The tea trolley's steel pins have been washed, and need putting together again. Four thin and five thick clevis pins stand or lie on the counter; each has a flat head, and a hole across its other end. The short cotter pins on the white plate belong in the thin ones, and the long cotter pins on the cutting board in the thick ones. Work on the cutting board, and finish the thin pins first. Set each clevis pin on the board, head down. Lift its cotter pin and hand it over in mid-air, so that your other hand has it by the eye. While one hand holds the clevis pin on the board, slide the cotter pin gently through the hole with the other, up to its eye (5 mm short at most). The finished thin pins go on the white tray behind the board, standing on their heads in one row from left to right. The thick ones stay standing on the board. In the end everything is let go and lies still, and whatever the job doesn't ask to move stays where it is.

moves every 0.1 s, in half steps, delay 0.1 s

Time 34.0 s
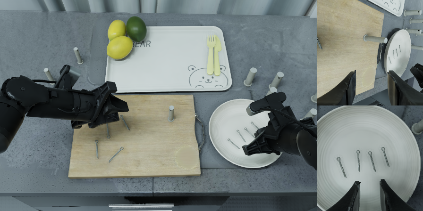C560 R563659321492589545591488539020 L482643329572565525565424511031

R482498499481482491500 L463518510544516525500
R482498497479480491500 L463518510544516527500
R482498495479480491500 L463520510544516527500
R484498493479480491500 L463520512542518527500
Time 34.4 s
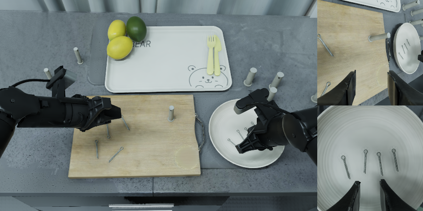C560 R560663323494594534587488549020 L478643326569565531572432486031

R483498489479480491500 L463520512542518529500
R485498487477482491500 L463522512542516529500
R487498483479482491500 L463522512542516531500
R487496481480484493500 L463522512540516531500
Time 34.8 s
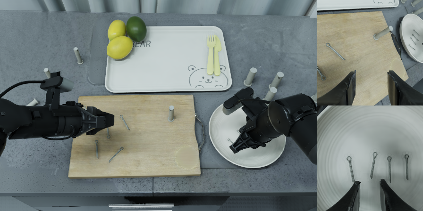C560 R557668324496597522581490558020 L474643323566565537575446462031

R491494479482484493500 L463524512540516531500
R493490478482486495500 L463524514540516531500
R494486476486488495500 L463524514538516534500
R496482476488492497500 L463524516534514532500
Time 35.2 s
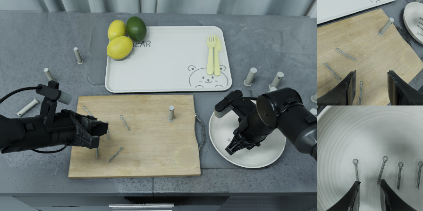C560 R555673323498599513576493564020 L471643320563565543574466442031

R498478476490494499500 L467524520526508526500
R502476476492494499500 L469524522524506523500
R502474476492494499500 L469524522524506523500
R500472476492496499500 L472524524522504523500
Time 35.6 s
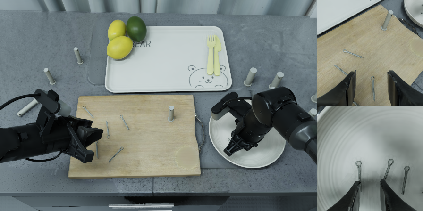C560 R555675323499600509574495567020 L468643318560565546571483431031

R502474476492496499500 L474522524519502521500
R502474474492496499500 L472522526517502521500
R502472476494496498500 L476522528513500517500
R502470476494498500500 L478522530507496512500
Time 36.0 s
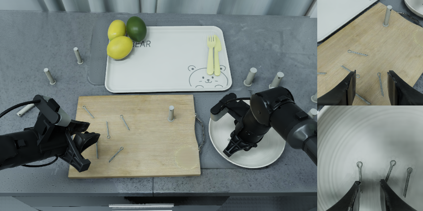C560 R555676323499600508574495567020 L466643317558565549567496426031

R502468476 L480522531503492508500
R504468476 L480522533503492508500
R504468476 L482522533500492506500
R505468478 L482520533500492506500
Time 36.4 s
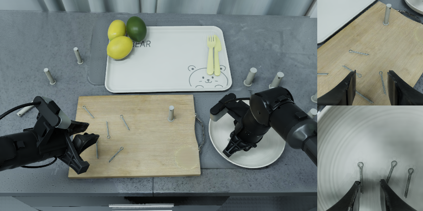C560 R554676322499600507574496568020 L466644317558565550566499425031

R505470480 L484520527500492506500
R503476484 L489514519500494504500
R503488488 L493508511
R502496494 L498504504
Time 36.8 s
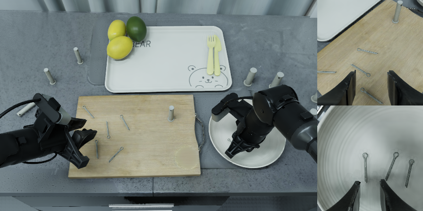C560 R555672320499600506573497568020 L464646320555566552568501427031

hold
hold
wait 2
R498506502498500498493
R496512504498500498493
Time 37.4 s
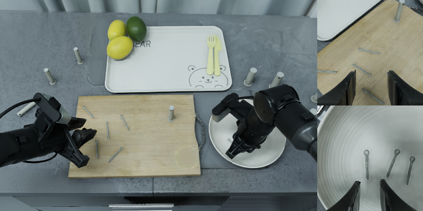C560 R555672320499600505573497568019 L464646321554566552569501427031

R494516504496500498500
R490522505494500498500
R490518505
R490518505496500498500
